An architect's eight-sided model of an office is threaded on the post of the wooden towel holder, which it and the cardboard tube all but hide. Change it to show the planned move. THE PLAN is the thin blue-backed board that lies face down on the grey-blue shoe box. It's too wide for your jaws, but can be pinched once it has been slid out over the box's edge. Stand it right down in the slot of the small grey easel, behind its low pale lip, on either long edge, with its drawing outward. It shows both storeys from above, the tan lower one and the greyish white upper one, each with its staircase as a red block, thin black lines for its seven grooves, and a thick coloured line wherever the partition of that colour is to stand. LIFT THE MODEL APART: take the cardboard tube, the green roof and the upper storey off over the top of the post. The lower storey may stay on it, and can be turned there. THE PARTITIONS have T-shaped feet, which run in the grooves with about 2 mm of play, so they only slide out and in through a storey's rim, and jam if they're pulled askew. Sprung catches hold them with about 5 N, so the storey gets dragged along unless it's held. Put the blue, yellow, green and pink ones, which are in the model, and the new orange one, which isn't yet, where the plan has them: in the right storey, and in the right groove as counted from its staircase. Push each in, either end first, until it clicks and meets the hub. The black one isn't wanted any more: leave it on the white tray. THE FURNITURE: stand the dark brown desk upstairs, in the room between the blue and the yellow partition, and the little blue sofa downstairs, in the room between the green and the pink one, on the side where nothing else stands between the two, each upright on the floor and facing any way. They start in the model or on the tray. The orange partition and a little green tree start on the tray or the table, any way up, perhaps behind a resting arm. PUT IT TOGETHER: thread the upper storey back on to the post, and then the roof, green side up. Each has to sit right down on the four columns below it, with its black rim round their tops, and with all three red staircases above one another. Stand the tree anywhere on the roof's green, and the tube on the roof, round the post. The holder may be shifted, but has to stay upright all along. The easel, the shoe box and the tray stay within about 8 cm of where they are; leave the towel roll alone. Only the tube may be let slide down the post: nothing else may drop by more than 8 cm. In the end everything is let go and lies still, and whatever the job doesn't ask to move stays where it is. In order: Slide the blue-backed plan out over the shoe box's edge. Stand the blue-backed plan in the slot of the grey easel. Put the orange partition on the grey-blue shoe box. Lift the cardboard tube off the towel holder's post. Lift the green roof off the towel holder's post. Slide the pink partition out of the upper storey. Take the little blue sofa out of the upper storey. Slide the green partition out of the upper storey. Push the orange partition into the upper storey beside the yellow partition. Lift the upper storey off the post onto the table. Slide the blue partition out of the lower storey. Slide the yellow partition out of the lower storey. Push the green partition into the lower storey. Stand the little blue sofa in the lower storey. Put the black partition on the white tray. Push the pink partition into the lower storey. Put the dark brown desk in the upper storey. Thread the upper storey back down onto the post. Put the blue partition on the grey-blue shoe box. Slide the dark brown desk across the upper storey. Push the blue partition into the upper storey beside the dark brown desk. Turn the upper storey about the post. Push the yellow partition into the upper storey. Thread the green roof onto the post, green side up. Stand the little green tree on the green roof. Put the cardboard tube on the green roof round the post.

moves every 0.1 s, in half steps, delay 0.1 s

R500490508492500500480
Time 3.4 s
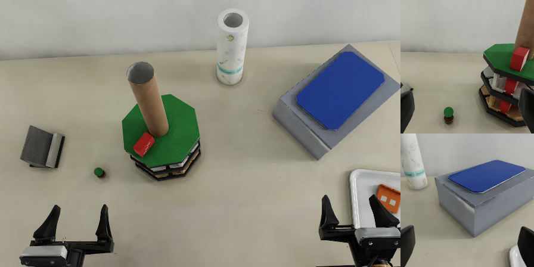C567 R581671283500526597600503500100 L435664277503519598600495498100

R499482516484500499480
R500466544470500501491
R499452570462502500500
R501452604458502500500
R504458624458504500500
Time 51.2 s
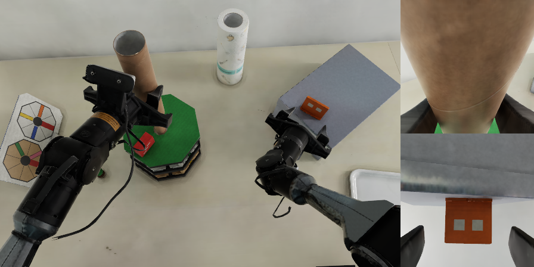C567 R567679335553542573419500559081 L474622330532547582593500463049

L498394496
L498404500494500502490
L500436504492500504490
L500460506492500504490
L495490524492500504490
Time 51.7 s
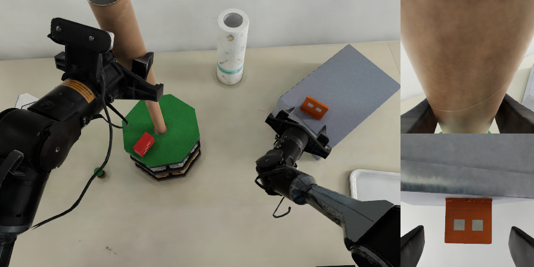C567 R567679335553542573419500559081 L474598329533545583593500463049

L490510542494500504490
L479522573494500504490
L474526597
L473546615496508502490
L476566621496514502490
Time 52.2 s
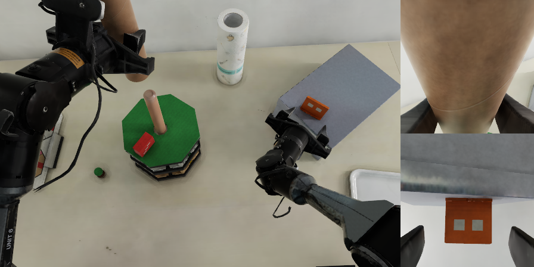C567 R567679335553542573419500559081 L469599342533547582593500462049

L478592621498518502490
L483604619500520500490
L481616613502520500490
L479626605500518500490
L476636597498516500490
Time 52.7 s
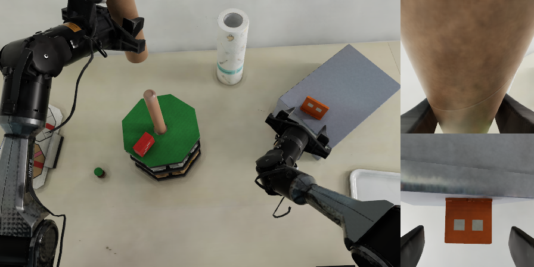C567 R567679335553542573419500559081 L465618364544548576586501449049

L474642589498514500490
L472648581498510500490
L471652575498508500490
L469654567498506500490
L467658559498506500490
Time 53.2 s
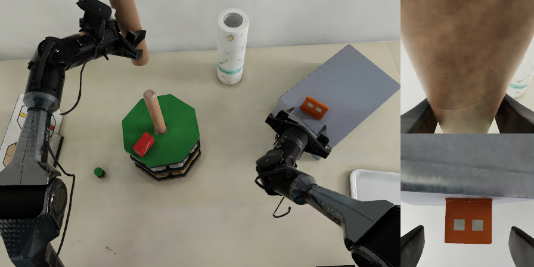C567 R567679335553542573419500559081 L460647380551548571581501441049

L466660550
L466662544
L470652535
L475640525
L483612513
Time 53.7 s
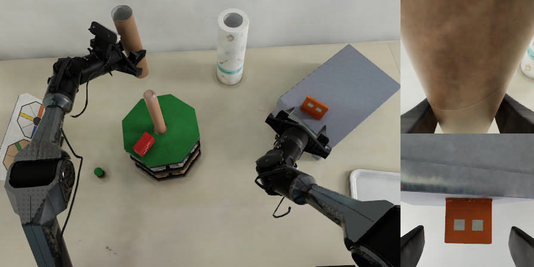C567 R567679335553542573419500559081 L454676389553548570580501440049

L490588506
L494560500
L496542498
L496530496
L496526496
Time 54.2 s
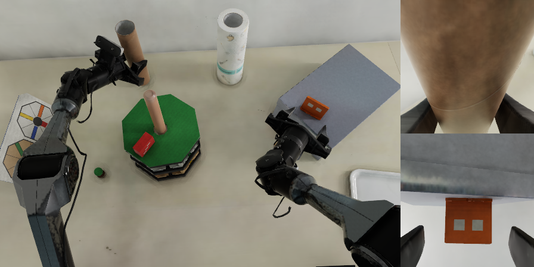C567 R567679335553542573419500559081 L453685390552547571580502440049

L496526496
L496526496494500498490
L496526496494498498490
L496526496494498498490
L496520496
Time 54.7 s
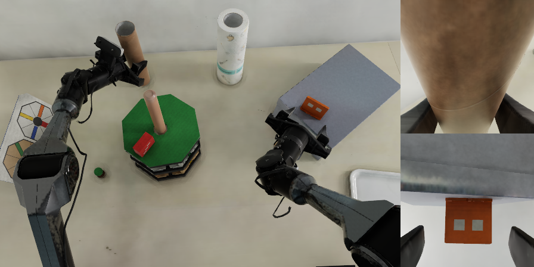C567 R567679335553542573419500559081 L453686389552548571580501440049

L496512498
L498506498
hold
hold
hold
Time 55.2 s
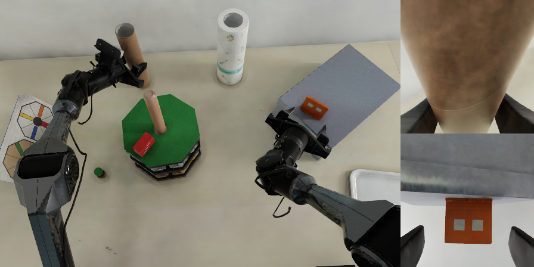C567 R567679335553542573419500559081 L453687389552548571581500441049

L500502498500500502536
L500502500500502502536
L500502500500502500530
L502498500500500500510
hold
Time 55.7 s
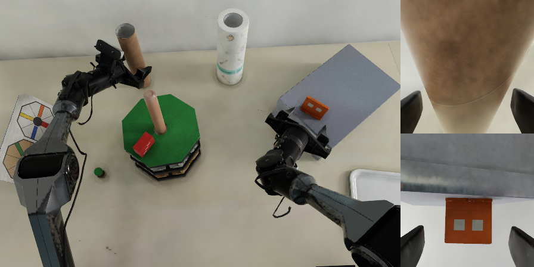C567 R567679335553542573419500559081 L453688389552549570581499441085

L502496500
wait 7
L494492494
L489488487
L476474465
L460462448
L457444424498500500461
L462432406494498500461
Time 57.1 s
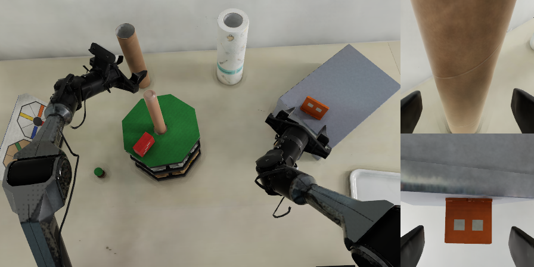C567 R567679335553542573419500559081 L448684381551551570581500441070

L483426387490498502476
L500426374488500503495
L514432367486502503500
L522438363486502503500
L530448361486502503500
